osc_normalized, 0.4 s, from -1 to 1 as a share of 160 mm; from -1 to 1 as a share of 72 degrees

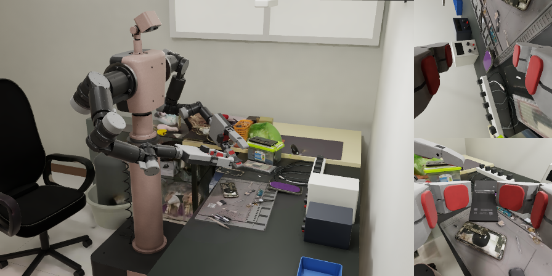R 482 -80 158, 63 72 -30, 75 -66 0, 4. L 495 67 116, 74 -56 -38, -26 29 -92, 106. Camera 945 -1681 868, -32 88 -34, 94 34 0

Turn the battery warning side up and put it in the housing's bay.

[0.000, 0.000, 0.000, 0.000, 0.000, 0.000, 1.00, -0.177, -0.200, 0.117, -0.074, -0.127, -0.034, -1.00]
